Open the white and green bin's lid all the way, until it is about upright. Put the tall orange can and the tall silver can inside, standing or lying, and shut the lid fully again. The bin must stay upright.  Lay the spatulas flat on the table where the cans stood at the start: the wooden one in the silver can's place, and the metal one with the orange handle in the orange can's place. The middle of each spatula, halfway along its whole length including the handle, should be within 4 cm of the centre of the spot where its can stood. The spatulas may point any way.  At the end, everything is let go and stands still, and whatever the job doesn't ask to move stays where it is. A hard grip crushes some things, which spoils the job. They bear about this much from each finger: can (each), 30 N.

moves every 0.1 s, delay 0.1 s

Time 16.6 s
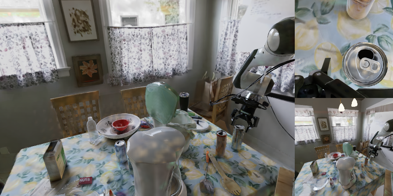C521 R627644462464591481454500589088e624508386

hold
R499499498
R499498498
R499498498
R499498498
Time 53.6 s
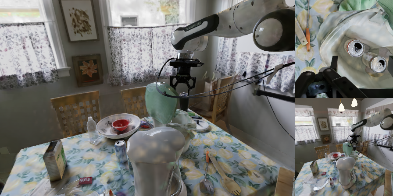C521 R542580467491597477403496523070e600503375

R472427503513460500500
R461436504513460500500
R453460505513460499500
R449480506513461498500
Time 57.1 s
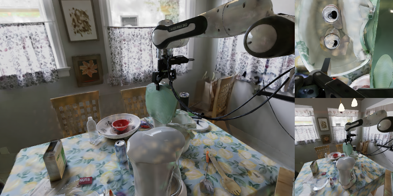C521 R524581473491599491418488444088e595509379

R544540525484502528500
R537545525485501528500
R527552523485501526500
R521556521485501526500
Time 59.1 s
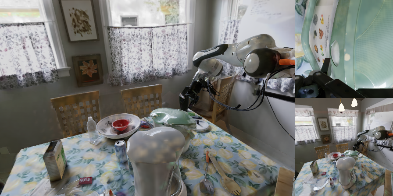C521 R553615490445575463438434457088e615533403

R498500503
R498500502
R498499501
R498499500
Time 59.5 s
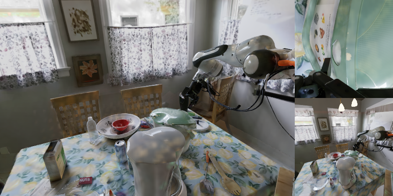C521 R553615491445575463439433457088e615534403

hold
hold
hold
hold
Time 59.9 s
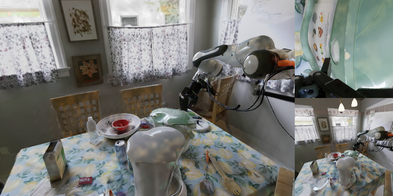C521 R552615491444574463439433458088e615535403

hold
R509498496499501499468
R515496492500501498468
R531495475500503494471
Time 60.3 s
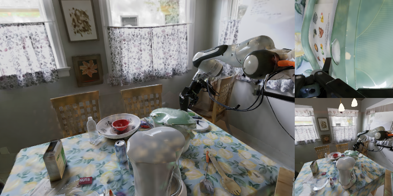C521 R553615491445575463438433459075e615532402

R545495458500504490481
R554500439501506484492
R559507423503507479500
R554519408504508474500
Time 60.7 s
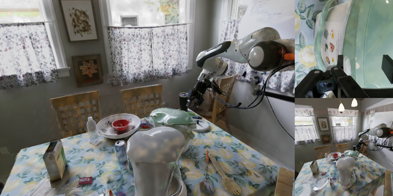C521 R565616483451580465429440463056e616521395

R547529397505509470500
R538540388505510469500
R532548384506511469500
R529551388509512472500
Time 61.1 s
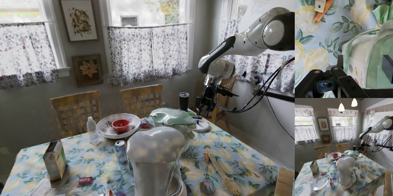C521 R575625461472592472411464471056e614503380

R527550395511513475500
R526548402512512479500
R526547407511511481500
R523541419510508485500
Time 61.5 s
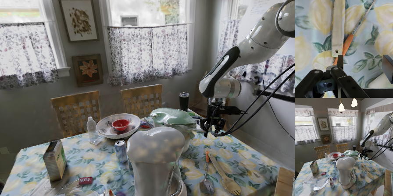C521 R580642436491598482402488484056e611496368

R520537431509506488500
R515526449507503492500
R512518463505501495500
R508508478504499498500
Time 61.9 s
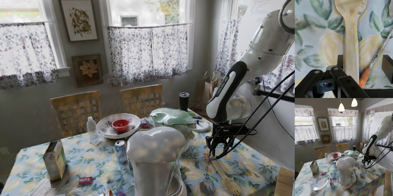C521 R584653420500599487400499492056e609494365

R506503487503497499500
R504500491503497499500
R502499492503496500500
R502499491503496500500
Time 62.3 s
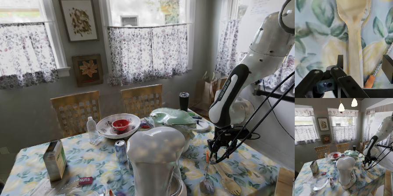C521 R585654419500599489400500493056e609494365

R501500490502496500500
R501499490501496500500
R500497493501497500500
R499496496
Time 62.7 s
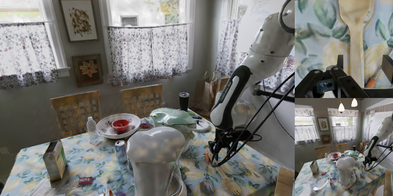C521 R586655417501599490400500490056e609494364

R498496499
R499498500
hold
hold
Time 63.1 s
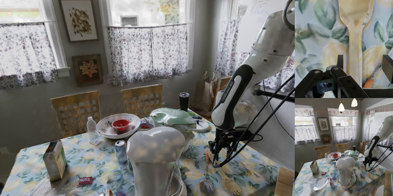C521 R586653416501600491401500489056e609493363

hold
hold
hold
hold
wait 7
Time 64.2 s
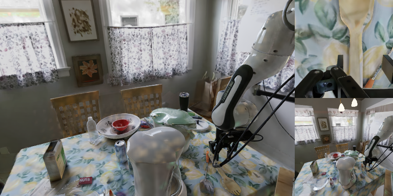C521 R586654416501600491401500489056e609493363

hold
R499500502
R499499502
hold
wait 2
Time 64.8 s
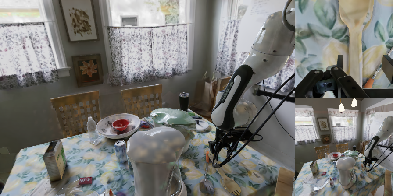C521 R586654416501600491401500489056e609494364

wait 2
R500508499
R501516498
R501533498
R501548500
R500553501
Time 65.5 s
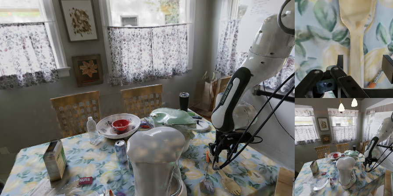C521 R586659415502599490401501490056e607497368

R500553502
R500543504
R500533505
R500520506
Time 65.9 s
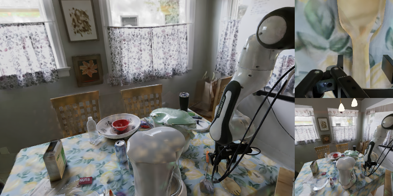C521 R586673414502599489400501491056e603505378

R499510505
R500503505
R500500504502498501500
R501499503502498501500
